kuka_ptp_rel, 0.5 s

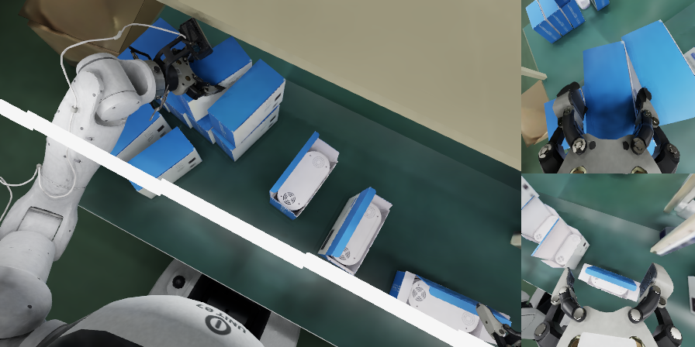R joints -112 -46 148 -120 -9 -29 73, 352 -444 308, 74 34 -58, 39 -92 -4, 120. L joints 70 -60 -91 -105 55 -27 -59, 533 282 233, 73 -34 -60, -52 -84 -16, 89. Camera 239 -1 918, 19 10 -98, 46 -89 0

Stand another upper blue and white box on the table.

L: PTP_REL {A1 4.06, A2 1.67, A3 -3.39, A4 -3.60, A5 -2.44, A6 -0.45, A7 -0.57}
L: GRIP(48.5)
